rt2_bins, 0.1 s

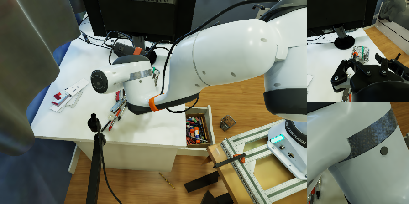R 463 454 183, 58 -55 -60, -70 -72 -1, 77. Camera -115 606 800, 54 -18 -83, -32 -95 0

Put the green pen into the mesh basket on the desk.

0 129 128 127 127 128 128 23
